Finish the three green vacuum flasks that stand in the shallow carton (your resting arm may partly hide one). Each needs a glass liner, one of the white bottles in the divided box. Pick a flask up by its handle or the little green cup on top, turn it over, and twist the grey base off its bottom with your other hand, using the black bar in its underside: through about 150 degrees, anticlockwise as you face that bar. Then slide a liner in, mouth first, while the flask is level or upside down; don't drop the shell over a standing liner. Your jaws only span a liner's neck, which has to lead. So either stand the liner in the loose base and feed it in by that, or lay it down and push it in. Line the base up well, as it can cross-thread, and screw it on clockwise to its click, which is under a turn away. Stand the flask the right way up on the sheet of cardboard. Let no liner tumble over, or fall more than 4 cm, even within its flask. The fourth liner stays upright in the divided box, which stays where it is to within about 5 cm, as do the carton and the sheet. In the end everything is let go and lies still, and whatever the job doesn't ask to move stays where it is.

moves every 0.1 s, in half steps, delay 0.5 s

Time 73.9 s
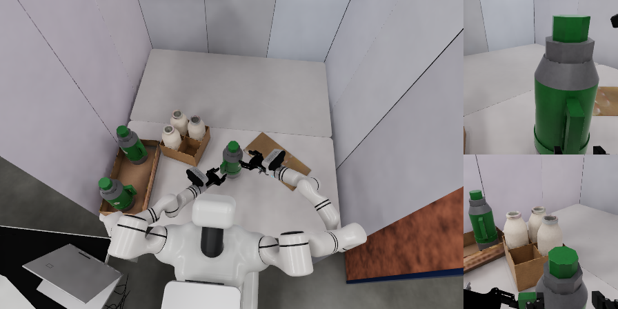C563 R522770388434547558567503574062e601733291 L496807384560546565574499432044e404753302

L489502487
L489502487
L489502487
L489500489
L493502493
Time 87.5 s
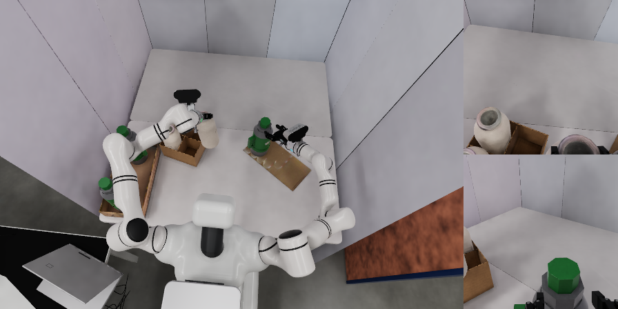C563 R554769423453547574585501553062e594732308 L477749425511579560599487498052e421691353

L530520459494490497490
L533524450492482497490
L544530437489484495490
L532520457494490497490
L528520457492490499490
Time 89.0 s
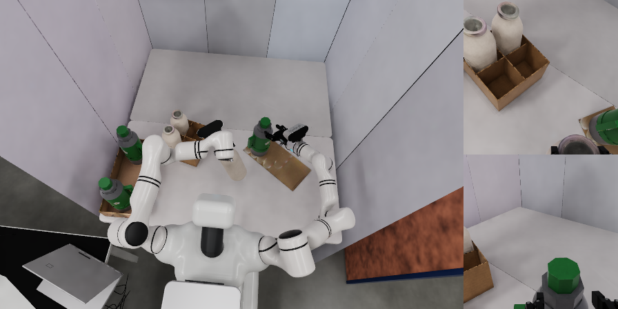C563 R554769423453547574585501553062e594732308 L501763391500589545587478544052e449696352

L522524456494488497490
L518528460496488496490
L519540452495482492490
L522548437491482493490
L512534459494490497490
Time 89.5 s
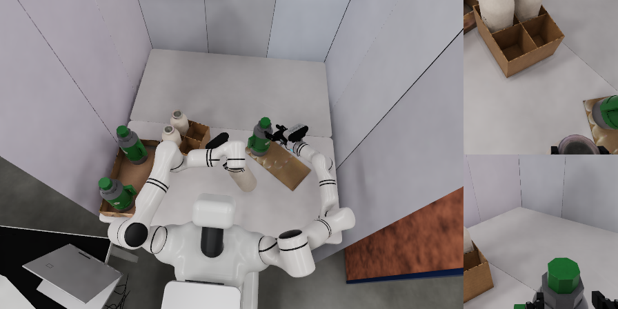C563 R554769423453547574585501553062e594732308 L509769378499593538578477558052e458701349

L507540465495490492490
L504556463495486486490
L503548466493492491490
L479540488495496488490
L459542508494498481490e404538526
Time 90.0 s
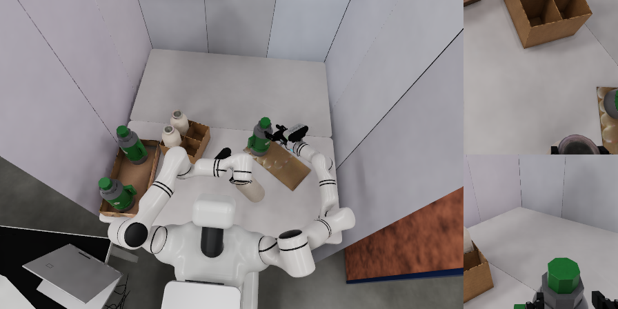C563 R554769423453547574585501553062e594732308 L514777367500594533567475570052e463707346

L437546516492498479490e374542523
L434538521492498477490
L436536519492498479490
L435542517492496479490
L439546516494496477490
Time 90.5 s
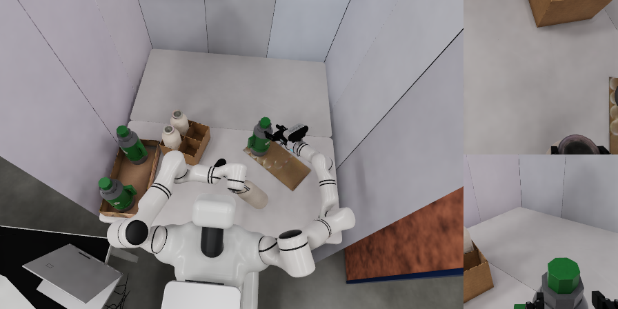C563 R554769423453547574585501553062e594732308 L514787361508595530559471575052e456716347

L441548514492496479490
L447552511491496475490
L451556509489496471490
L458546504490496477490
L460550502487494475490
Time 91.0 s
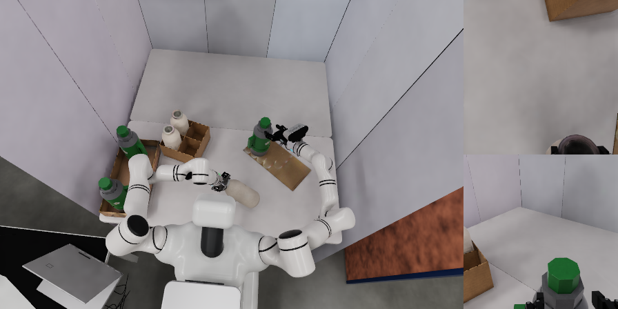C563 R554769423453547574585501553062e594732308 L499797366528593524553464577052e425725346

L462560504487496469490
L468544503490492479490
L472546501488492477490
L478556502489500467490
L480544502486490477490
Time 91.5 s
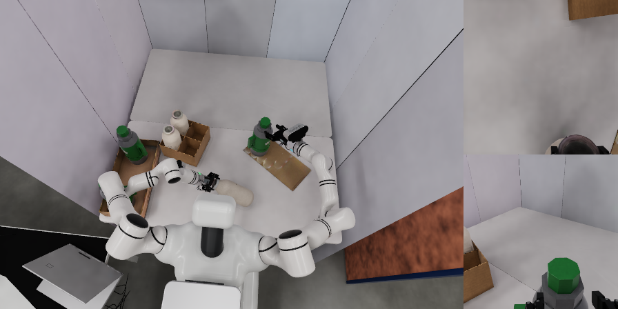C563 R554769423453547574585501553062e594732308 L489808369548586519545457578052e401732333

L495538492486492477490e531548469
L499544494491500471490
L501544490485494473490
L509532485486496479490
L513512491495500488490
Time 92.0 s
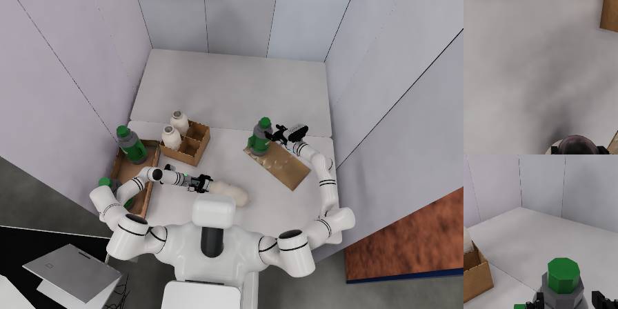C563 R554769423453547574585501553062e594732308 L481821372566574514536453581052e397739322

L513500493495500494490
L511496493498502496514
L510496495498500496513
L510496495498500498511
L506498495
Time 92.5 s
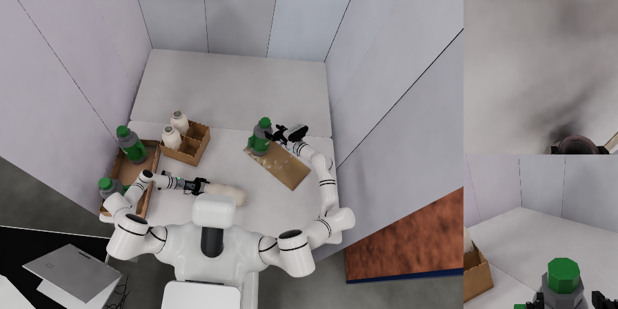C563 R554769423453547574585501553062e594732308 L478830372578562511526453584052e407747320

L500502496
L500502496
hold
L492492499
L484486500
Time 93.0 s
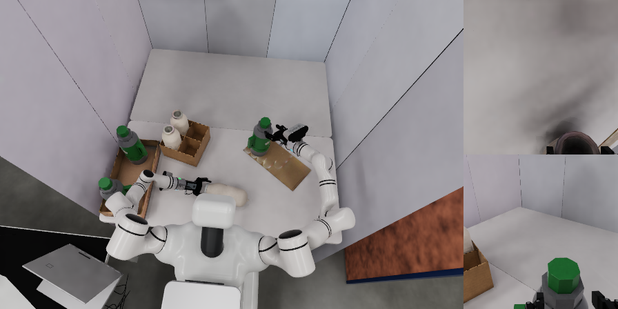C563 R554769423453547574585501553062e594732308 L480830371579561510525454585063e408747321

L480462498
L483440496
L486440501
L488452501
L494474501
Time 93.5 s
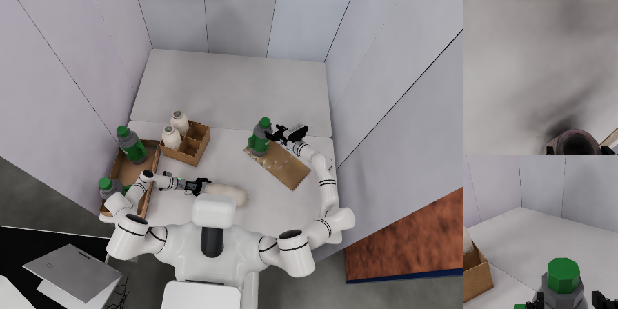C563 R554769423453547574585501553062e594732308 L479829371579561510525454585063e407747320

L494494503e499502494
L496502500e504506496
L502500496
L504500496
hold
